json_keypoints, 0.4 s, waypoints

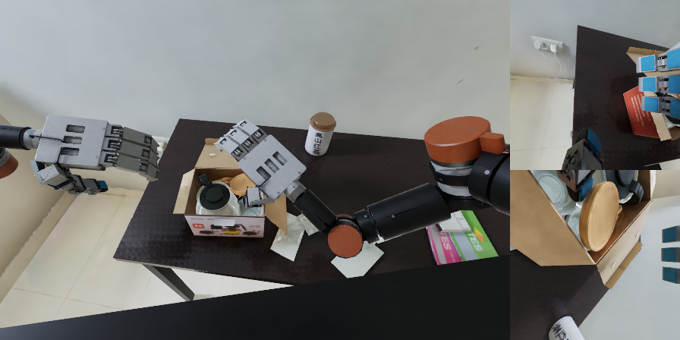R 512 -35 153, 38 1 -92, -92 -4 -38, 129, tips -101 -36 149, -154 -188 135, -125 -206 133, -98 -226 129. L 529 283 193, 36 3 -93, 35 -93 11, 83, tips -101 53 142, -125 156 144, -94 167 143, -62 176 139. Base. Head -8 52. Camera 129 -9 682, 61 -8 -79, -13 -99 0
{"right": {"points": [466.8, -37.2, 263.6, 581.1, -32.2, 180.9, 443.7, -38.7, 124.4], "thumb": [-101.4, -36.1, 149.0], "index": [-154.4, -188.2, 134.9], "middle": [-125.2, -205.6, 132.7], "ring": [-98.2, -226.1, 129.1]}, "left": {"points": [486.3, 280.2, 304.5, 547.2, 235.2, 198.1, 511.3, 331.2, 187.0], "thumb": [-101.5, 53.0, 141.9], "index": [-125.1, 156.1, 144.0], "middle": [-93.8, 167.2, 142.6], "ring": [-62.1, 176.2, 138.9]}, "base": [0.0, 0.0, 0.000], "head": [-0.139, 0.905]}

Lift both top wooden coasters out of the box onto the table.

{"right": {"points": [464.5, -37.6, 271.5, 581.7, -32.2, 192.3, 445.0, -38.5, 131.4], "thumb": [-101.3, -37.1, 148.7], "index": [-153.6, -187.1, 135.4], "middle": [-123.6, -203.4, 133.7], "ring": [-96.8, -224.0, 130.2]}, "left": {"points": [486.3, 279.9, 304.9, 547.5, 234.9, 198.5, 511.3, 331.4, 187.4], "thumb": [-101.2, 54.6, 141.2], "index": [-125.7, 157.2, 143.9], "middle": [-93.1, 166.0, 142.5], "ring": [-61.4, 174.9, 138.7]}, "base": [0.0, 0.0, -0.001], "head": [-0.137, 0.904]}
